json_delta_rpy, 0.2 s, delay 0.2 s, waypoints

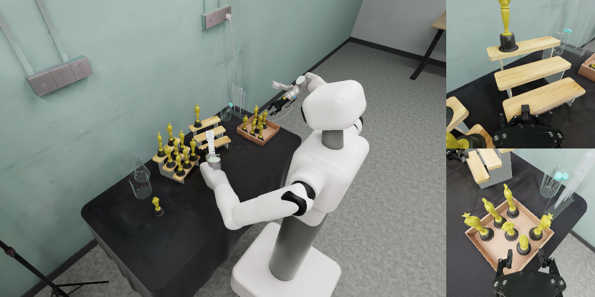R 493 -510 133, 50 48 -72, 70 -71 1, 52. L 627 -50 71, 71 -60 -37, -64 -77 0, 0. Camera -118 752 1115, 45 -57 -69, -78 -62 0

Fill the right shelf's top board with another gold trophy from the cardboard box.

{"right": {"position": {"x": 24.8, "y": 26.0, "z": -26.2}, "rotation": {"roll": 0.5, "pitch": -0.2, "yaw": -0.6}, "grip": 0.59}, "left": {"rotation": {"roll": -0.2, "pitch": 0.5, "yaw": 0.2}}}
